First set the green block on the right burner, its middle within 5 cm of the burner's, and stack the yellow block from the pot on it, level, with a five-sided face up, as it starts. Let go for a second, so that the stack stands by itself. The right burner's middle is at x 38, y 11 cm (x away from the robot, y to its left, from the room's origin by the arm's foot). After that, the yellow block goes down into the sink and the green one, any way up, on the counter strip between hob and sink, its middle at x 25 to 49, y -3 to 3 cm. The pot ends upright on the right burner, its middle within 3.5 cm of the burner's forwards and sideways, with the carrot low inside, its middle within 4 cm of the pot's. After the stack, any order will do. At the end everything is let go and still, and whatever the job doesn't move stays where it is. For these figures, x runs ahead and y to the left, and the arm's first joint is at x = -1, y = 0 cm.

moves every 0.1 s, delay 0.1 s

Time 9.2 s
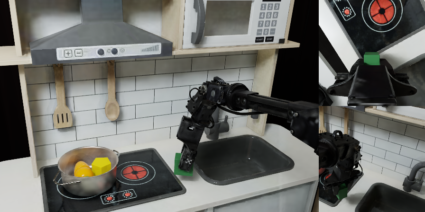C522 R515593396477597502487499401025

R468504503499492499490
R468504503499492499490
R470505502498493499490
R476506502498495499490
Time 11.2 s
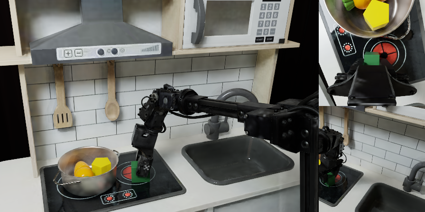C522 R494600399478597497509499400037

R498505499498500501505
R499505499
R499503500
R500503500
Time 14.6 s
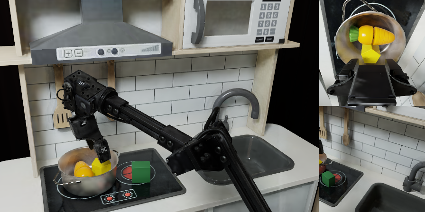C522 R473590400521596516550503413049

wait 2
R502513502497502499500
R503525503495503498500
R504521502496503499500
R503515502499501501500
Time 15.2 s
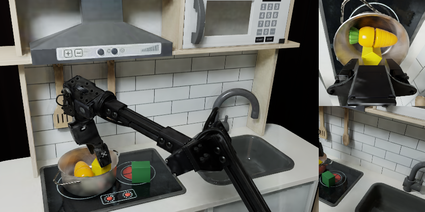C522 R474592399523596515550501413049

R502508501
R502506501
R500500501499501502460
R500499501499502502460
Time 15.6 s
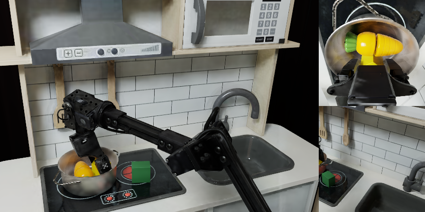C522 R474599400526596513550499413044

R501499501499502502461
R501500500499501502461
R500500501499501502461
R499490501501499502490
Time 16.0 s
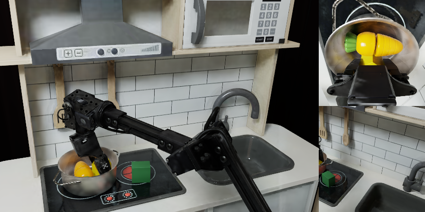C522 R474599400525596513549499413040

R499482499503498501490
R498471498504498503490
R497462496506497505490
R499466499506498506490
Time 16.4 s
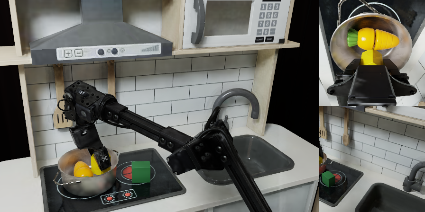C522 R474595400523596514549501413040

R500473499505498505490
R500486499504498502490
R500493499
R500496499
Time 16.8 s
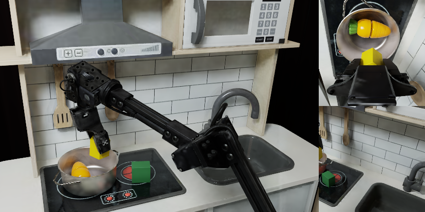C522 R473585400516597520550509414040

R500498499
R500498499
R500498499
R500498499
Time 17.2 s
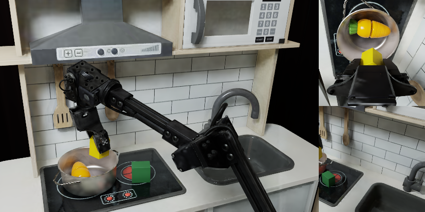C522 R473584400516596521550510414040

R500498499
hold
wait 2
R515497501498501499490
R530495502496501498490
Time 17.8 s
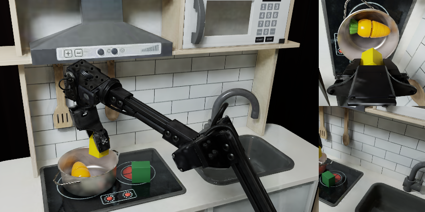C522 R474584399517596521551510415040

R533491503496502500490
R534491504497503500490
R534494503497502500490
R520497501
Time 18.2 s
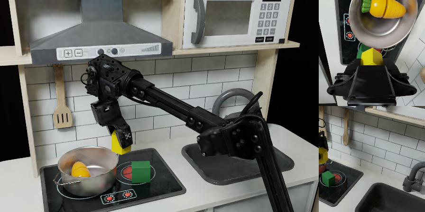C522 R486581399521596517551504414040

R516501501498502501490
R516508500497501499490
R513507501
R507508502
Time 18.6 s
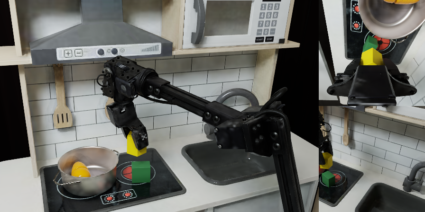C522 R492582399523596515551501414040

R503511501499502501490
R502512500498502501490
R501510500
R501509500498503501490
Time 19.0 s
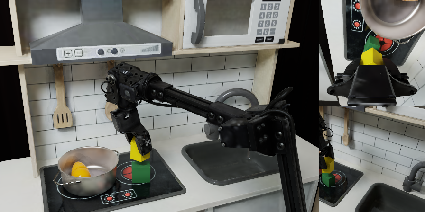C522 R494586399524596515551500414040

R502509501498503500490
R502509501
R502510501
R501507501499502501514
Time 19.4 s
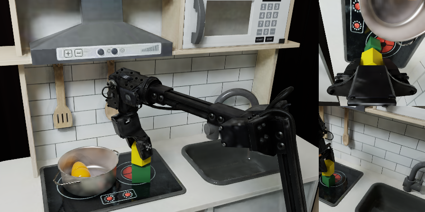C522 R495588399524596514551500414040

R501503501499502501511
R501501501499502501509
R500502501
R501502501
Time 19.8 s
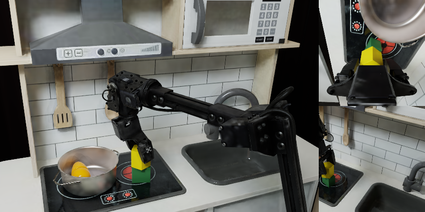C522 R495589399525596514550499414049

hold
R500502501
hold
hold
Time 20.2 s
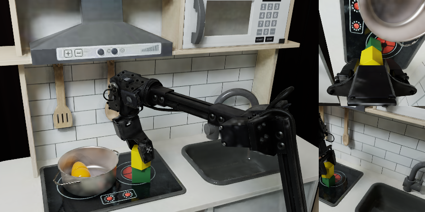C522 R495589399524596513549499413049

hold
R499493500499499500500
R498486499499498499500
R499484498499498498500
R498488499500498498500
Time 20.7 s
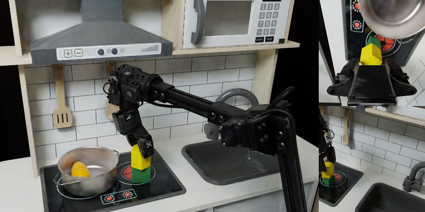C522 R495586399523596513549499413049

R498494499
hold
hold
hold
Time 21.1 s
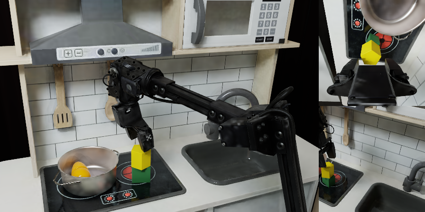C522 R495583399523596513549500413049

hold
hold
hold
R501506497
R501511495501501501500
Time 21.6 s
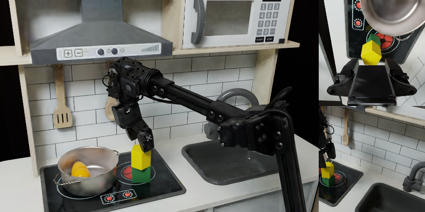C522 R495583399524596512549499413049

R500513496
R499513497
R499507498
R500504498
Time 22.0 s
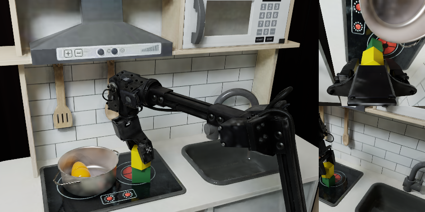C522 R495590399525596511549497413049

R499500499502500501460
R499499499502500501460
R500498499501500501461
R499498499501500501461
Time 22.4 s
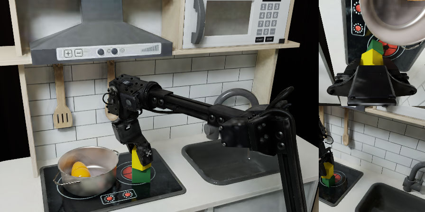C522 R495591398525596512549498413040

R499499499501500501461
R502489502
R505478505
R504484504
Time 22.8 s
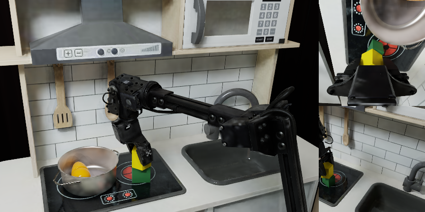C522 R495591398525596512549498413040

R502493503
R502498502
R502498502
R502498501
R502498502
R501498501
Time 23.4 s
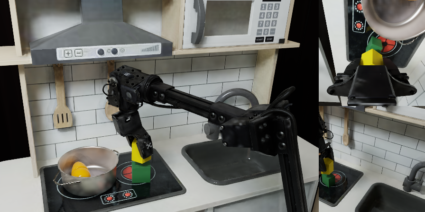C522 R495587399524596512550499413040

hold
hold
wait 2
R512502506500501499490
R523504511500503499490
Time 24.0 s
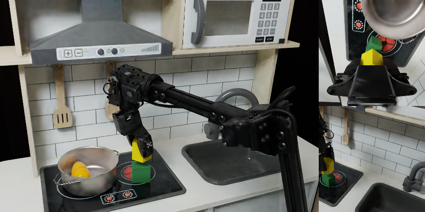C522 R495587399524596512549499413040

R531502516500505500490
R535501518501505500490
R535500518501506500490
R535500517501506500490
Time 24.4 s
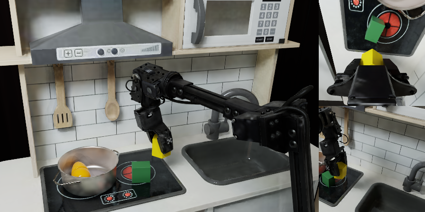C522 R507587405525596510545498411040

R535501517501505500490
R535501517501505500490
R535505517500506499490
R534508517500506499490
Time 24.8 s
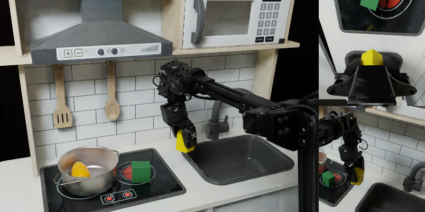C522 R520587411525596509539498408040

R533509517499505499490
R532515516499505499490
R532520516500505499490
R527518512499504499490
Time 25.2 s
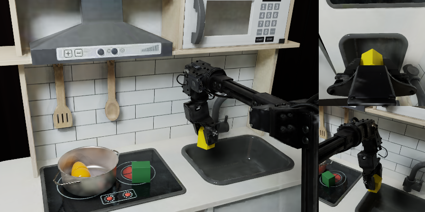C522 R531588417525596509534500406040

R521524509498503499490
R518531508499503499490
R513533505499503499490
R509531504499503499490
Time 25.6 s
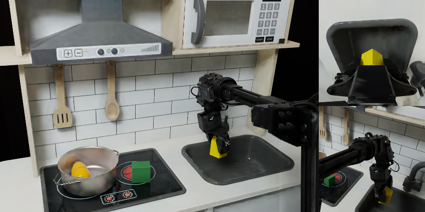C522 R541598421526596508530500405040

R504529502
R502527500
R502524499
R501520500
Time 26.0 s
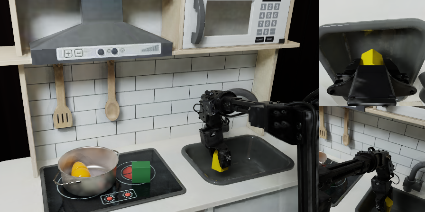C522 R542607422526596507529499404040

R501517500
R501514500
R501513500
R501512500
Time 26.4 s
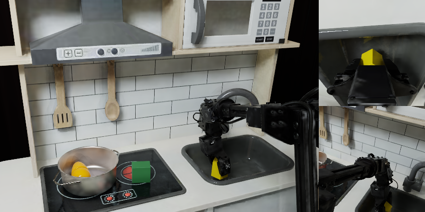C522 R543612422526596507529499404040

R500510500
R501510499
R500511500
R500509499499500500514
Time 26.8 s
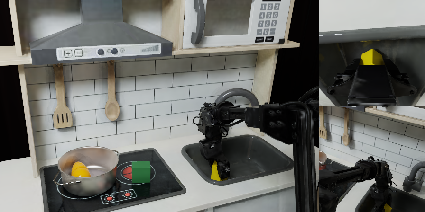C522 R543614422526596507529499404040

R500506499499500500511
R500505500500500500509
R501505500
R500505499
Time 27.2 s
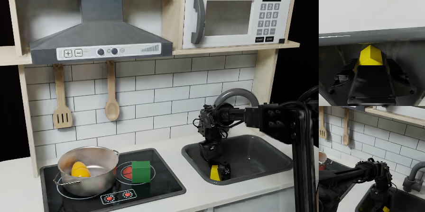C522 R543615422526596507529499404049

R500504499
R500503499
R500502500
hold
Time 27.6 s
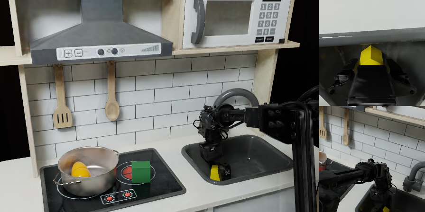C522 R543616422526596507529499404049

hold
hold
hold
R499486500
R497471501501500501500
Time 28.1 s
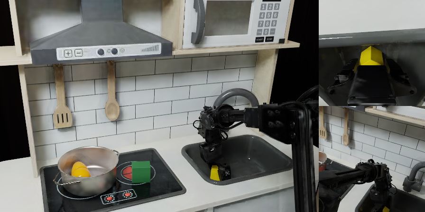C522 R543616422526596507529499404049

R497459500501501504500
R497452500501502507500
R488450496501504510500
R481452492501506511500
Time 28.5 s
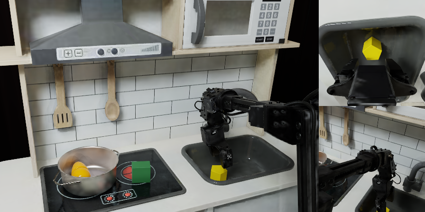C522 R542603421523597503526497403049

R473463489501505511500
R468473486500504510500
R472482487499501508500
R469490486500500507500
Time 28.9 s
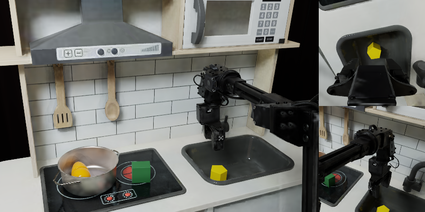C522 R535592418511599501517499401049

R465495483500503508500
R461496481499502509500
R474497487499499505500
R475497487500500505500
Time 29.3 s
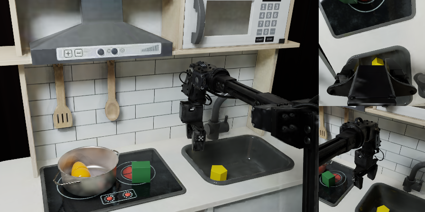C522 R523590413503600500512500401049

R468496483499502507500
R473496486499500506500
R475496487500500506500
R474496486499502506500
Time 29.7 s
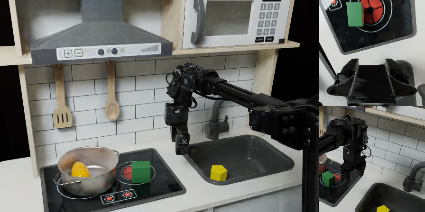C522 R515590409498600499509499400049

R473498485499500506500
R473500485499499505500
R476502486498500503500
R478504488
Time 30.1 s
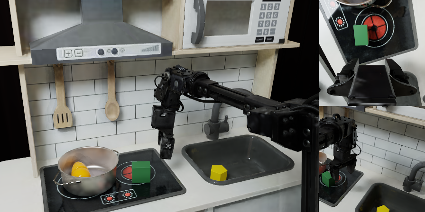C522 R507591405493600499505499400049

R480505489499498502500
R484504490
R487504492
R488503493
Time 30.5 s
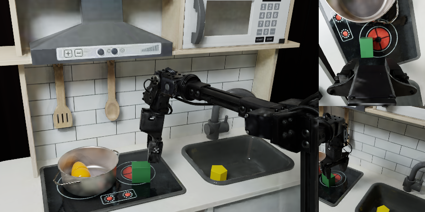C522 R500592402491600500505500400049

R489503493498499502500
R490503493
R490503494
R490503494
